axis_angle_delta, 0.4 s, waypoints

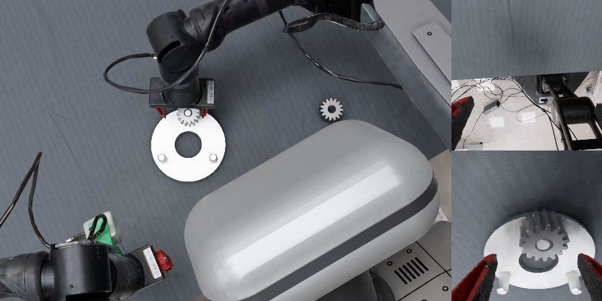R 382 7 50, -19 11 -98, -52 -86 0, 62. L 171 200 188, -12 -6 -99, -11 -99 8, 98. Camera 157 55 1033, 13 -8 -99, -52 -86 0

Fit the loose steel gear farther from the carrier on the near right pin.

right position: 0.2 -0.4 2.5; rotation: -0.96 -0.05 -0.26 0.7; gripper: 6.4
